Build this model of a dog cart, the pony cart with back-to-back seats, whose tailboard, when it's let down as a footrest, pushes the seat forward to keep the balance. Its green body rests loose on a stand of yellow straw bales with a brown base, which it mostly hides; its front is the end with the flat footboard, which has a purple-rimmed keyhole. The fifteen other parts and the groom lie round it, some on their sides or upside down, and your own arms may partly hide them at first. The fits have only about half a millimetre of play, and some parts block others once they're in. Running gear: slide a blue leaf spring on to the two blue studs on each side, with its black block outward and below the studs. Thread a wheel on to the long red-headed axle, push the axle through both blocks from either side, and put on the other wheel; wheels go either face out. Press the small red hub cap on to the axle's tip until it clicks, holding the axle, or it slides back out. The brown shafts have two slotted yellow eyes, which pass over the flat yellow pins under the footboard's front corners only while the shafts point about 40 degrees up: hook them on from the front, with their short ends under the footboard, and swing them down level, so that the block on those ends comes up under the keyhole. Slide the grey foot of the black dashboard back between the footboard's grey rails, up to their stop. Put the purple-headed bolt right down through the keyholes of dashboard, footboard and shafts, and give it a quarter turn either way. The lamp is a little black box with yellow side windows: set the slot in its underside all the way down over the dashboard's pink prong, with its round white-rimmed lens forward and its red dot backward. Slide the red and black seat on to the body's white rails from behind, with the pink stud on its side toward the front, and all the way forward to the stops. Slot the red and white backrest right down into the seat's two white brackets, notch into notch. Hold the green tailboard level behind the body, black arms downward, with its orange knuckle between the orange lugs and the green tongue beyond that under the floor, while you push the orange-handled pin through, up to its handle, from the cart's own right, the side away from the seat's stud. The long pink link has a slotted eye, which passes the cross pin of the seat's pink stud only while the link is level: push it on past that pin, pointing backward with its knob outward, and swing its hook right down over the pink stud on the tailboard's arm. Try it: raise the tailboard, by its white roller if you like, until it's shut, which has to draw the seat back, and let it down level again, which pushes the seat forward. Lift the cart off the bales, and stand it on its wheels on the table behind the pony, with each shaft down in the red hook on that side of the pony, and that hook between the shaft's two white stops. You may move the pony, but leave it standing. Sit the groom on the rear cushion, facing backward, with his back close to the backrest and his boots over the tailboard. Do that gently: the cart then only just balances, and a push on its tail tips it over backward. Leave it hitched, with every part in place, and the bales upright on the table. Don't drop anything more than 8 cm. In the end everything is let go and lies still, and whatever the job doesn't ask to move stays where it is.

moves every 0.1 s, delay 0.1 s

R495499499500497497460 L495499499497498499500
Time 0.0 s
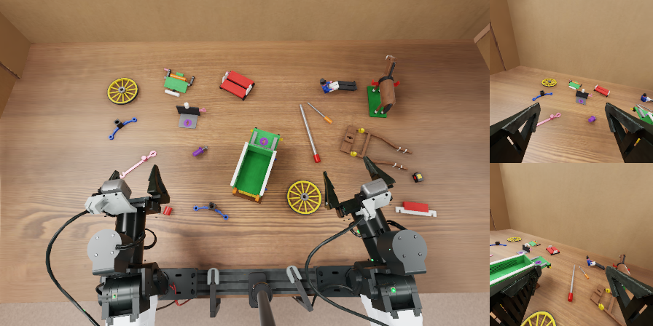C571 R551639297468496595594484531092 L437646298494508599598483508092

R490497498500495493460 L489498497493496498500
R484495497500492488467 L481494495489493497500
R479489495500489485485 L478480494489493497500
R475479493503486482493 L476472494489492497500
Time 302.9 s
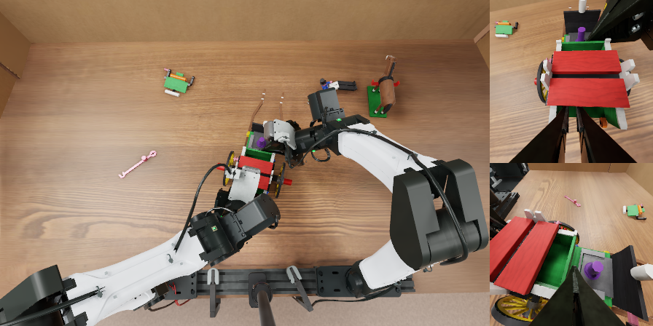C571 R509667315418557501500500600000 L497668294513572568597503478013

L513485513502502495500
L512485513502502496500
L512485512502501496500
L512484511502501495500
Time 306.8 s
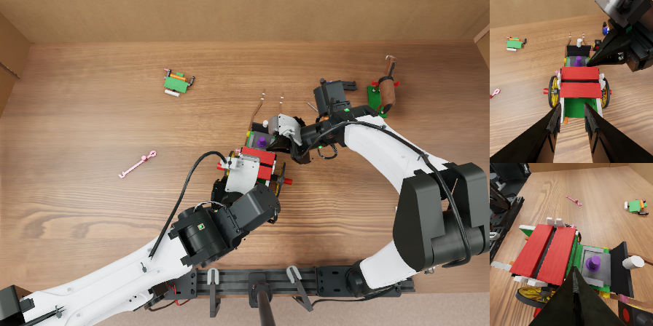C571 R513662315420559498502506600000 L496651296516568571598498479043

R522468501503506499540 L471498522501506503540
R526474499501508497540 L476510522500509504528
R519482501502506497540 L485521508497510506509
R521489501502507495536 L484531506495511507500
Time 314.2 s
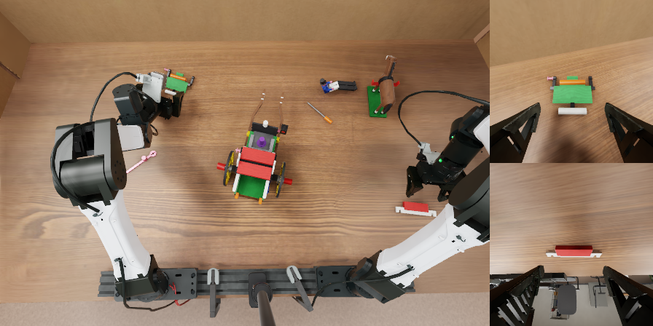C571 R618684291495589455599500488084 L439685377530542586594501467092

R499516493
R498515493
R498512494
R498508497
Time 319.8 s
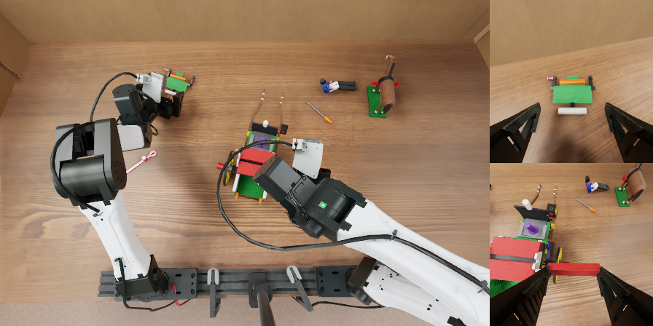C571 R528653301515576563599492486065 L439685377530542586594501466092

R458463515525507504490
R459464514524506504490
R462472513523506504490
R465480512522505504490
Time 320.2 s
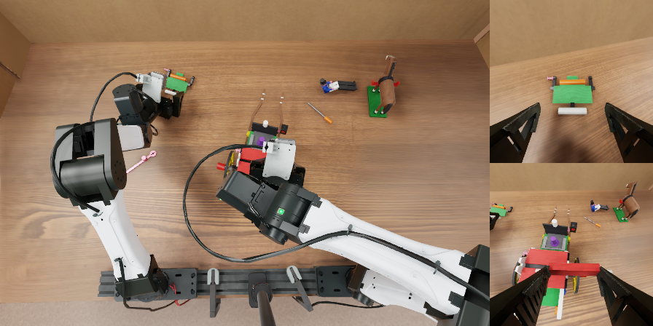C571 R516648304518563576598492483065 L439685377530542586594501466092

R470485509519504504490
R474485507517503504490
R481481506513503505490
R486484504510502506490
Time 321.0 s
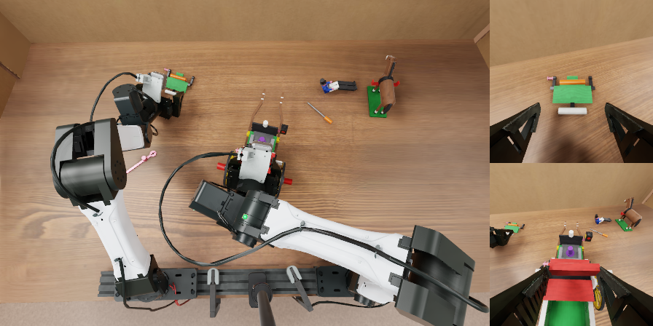C571 R506649308520548585598496479065 L439685377530542586594501466092

R495501498504500502490
R496503498504500502490
R497502497503500501490
R498499497
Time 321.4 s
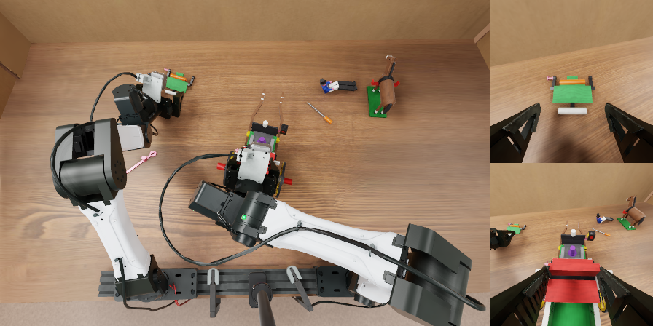C571 R505651308520548586598498479065 L439685377530542586594501466092

R497496497503500501490
R497495498503500501490
R497495498503500501490
R497495498503500501490
R498496498503500502490
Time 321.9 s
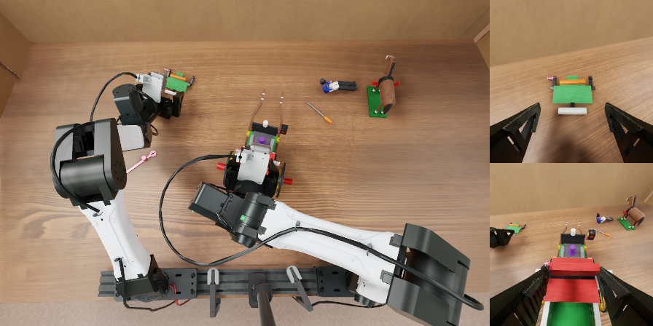C571 R505651308520547586598498479065 L439685377530542586594501466092

R499497499
R500498499
R500498500
hold
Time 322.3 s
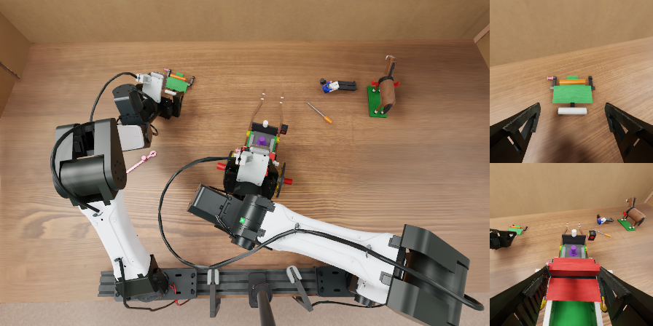C571 R504651307519546587598499479065 L439685377530542586594501466092

hold
R501501500
R502504501500500500490
R502505500
R501505500
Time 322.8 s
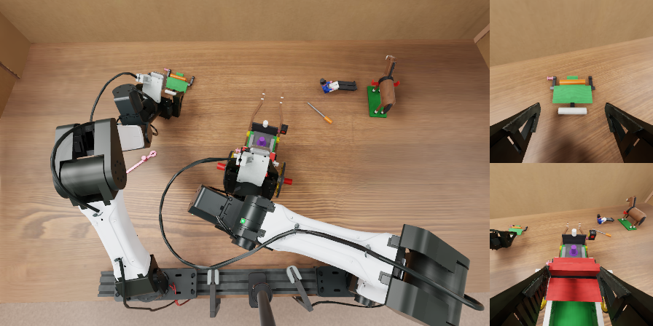C571 R504651307519545587598500479065 L439685377530542586594501466092

R500505500
R500505500
R500505500
R500506500500500499490
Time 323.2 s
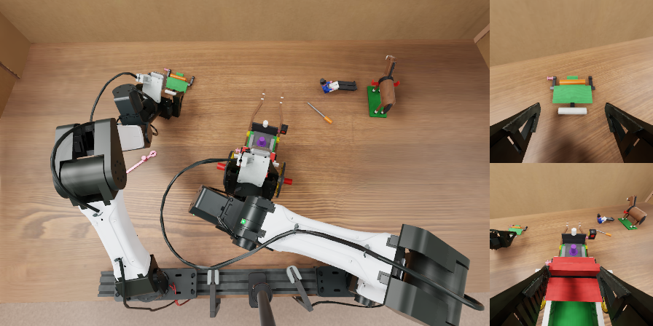C571 R505652307519545587598500479065 L439685377530542586594501466092

R500506500
R500507500
R500508500
R500508500
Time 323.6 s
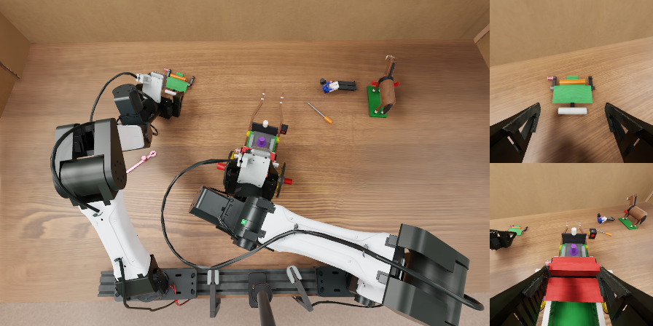C571 R505653307519545587598501479065 L439685377530542586594501466092

R500509500500500498490
R500510500
R500509500
R500506500
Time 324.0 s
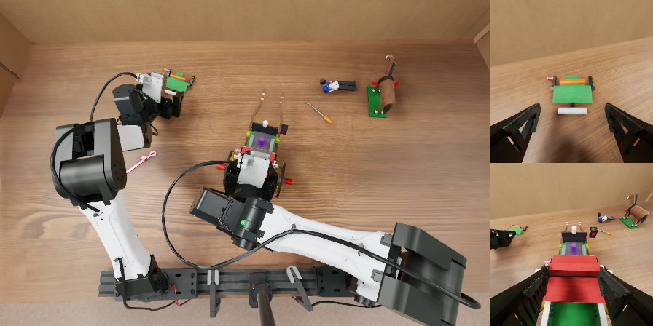C571 R505654307519544588598501479065 L439685377530542586594501466092

R500504500
R500504500
R500504500
R500504500
R500503500
R500503499
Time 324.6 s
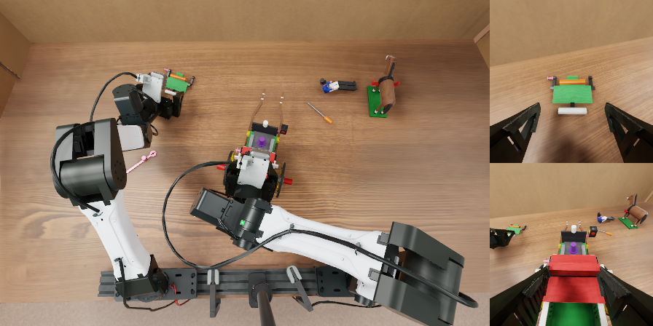C571 R505655307519544588598500479065 L439685377530542586594501466092

hold
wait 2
R500500500
R500499500
R500499500500500500527
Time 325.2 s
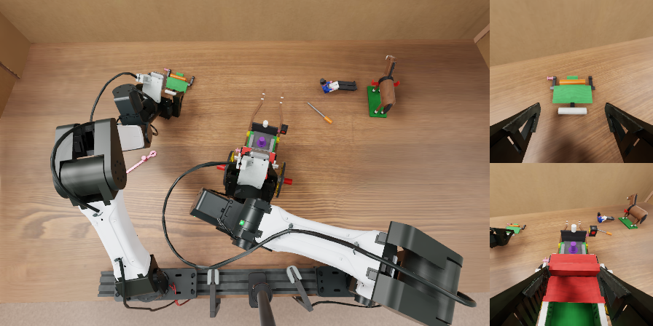C571 R505655307520544588598499479065 L439685377530542586594501466092

R500499500500500500527
R500499500500500500522
hold
hold
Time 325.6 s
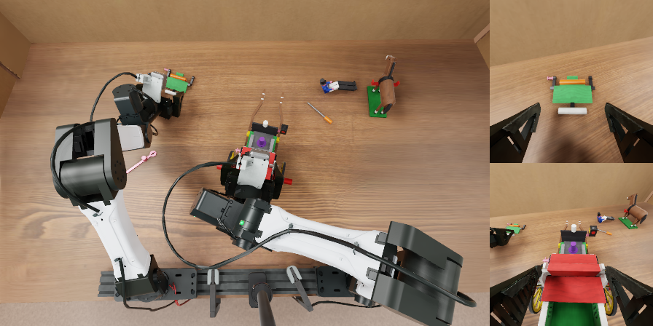C571 R505655307520544588598499479091 L439685377530542586594501466092

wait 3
R499498500
R499498500
R499496500
R499495500
R498494501
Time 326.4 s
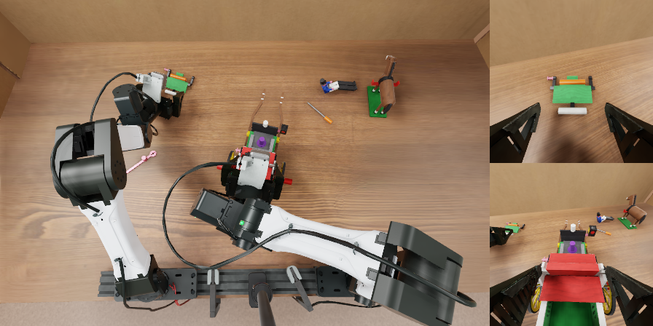C571 R505655307520544587598498479091 L439685377530542586594501466092

R497492501
R498491501
R497489501
R496486501
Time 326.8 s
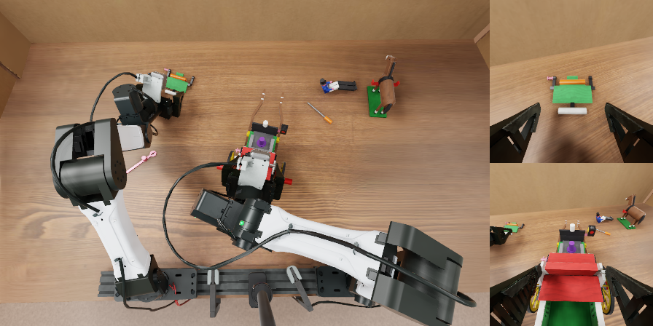C571 R505655307520544587598497478091 L439685377530542586594501466092

R495483502501499503500
R495479502501499504500
R495474502501499504500
R494474502502500505500
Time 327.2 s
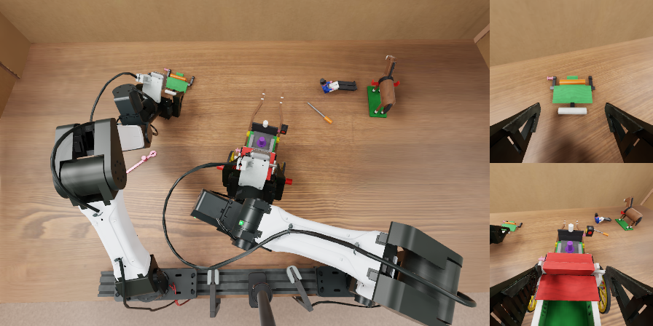C571 R506655307522544587597494478091 L439685377530542586594501466092

R493476503502500506500
R493480503502499506500
R494482503502499506500
R494483503502500506500
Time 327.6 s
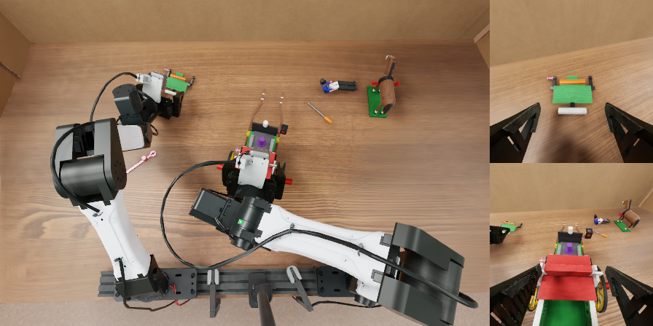C571 R506653307522544587597494478091 L439685377530542586594501466092

R494483502502500506500
R495485502502499505500
R498491501501500503500
R499497501
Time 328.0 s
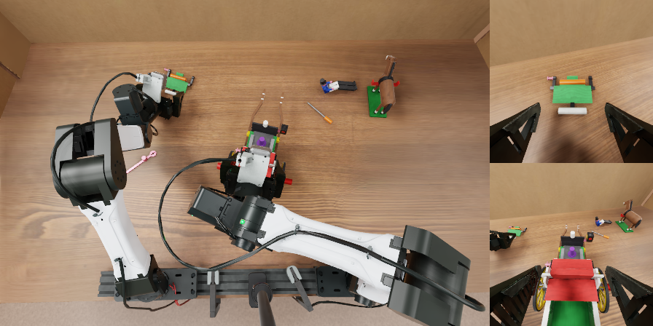C571 R505649307520544588598499478091 L439685377530542586594501466092

hold
R500502500
R500502500
R500502500
R500502500
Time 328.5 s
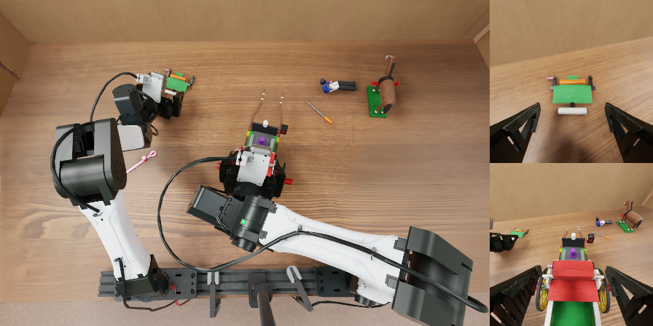C571 R505648307519543588598500478091 L439686377530542586594501466092

R500502500
R500502500
R500502500
R499502500
R499502500
R500502500
R500503500
R500503500
R500503500
R500502500
